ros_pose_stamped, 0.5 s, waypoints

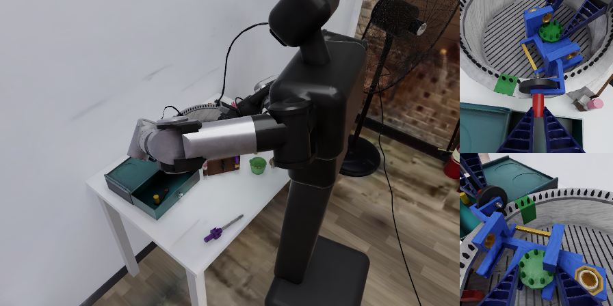R 393 -72 103, 64 60 -48, 66 -75 -4, 44. L 429 74 128, -2 -70 -71, -100 4 -1, 13. Camera -151 858 1044, 31 -65 -70, -90 -44 1
right_pose: {position: {x: 0.3926, y: -0.0717, z: 0.1035}, orientation: {x: -0.808, y: -0.295, z: -0.470, w: 0.198}}
right_gripper: {position: 0.0436}
left_pose: {position: {x: 0.4289, y: 0.0740, z: 0.1278}, orientation: {x: 0.641, y: -0.666, z: 0.266, w: 0.272}}
left_gripper: {position: 0.0134}

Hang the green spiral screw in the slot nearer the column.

right_pose: {position: {x: 0.3987, y: -0.0691, z: 0.1032}, orientation: {x: -0.809, y: -0.294, z: -0.469, w: 0.199}}
right_gripper: {position: 0.0009}
left_pose: {position: {x: 0.4294, y: 0.0742, z: 0.1277}, orientation: {x: 0.642, y: -0.666, z: 0.266, w: 0.271}}
left_gripper: {position: 0.0000}
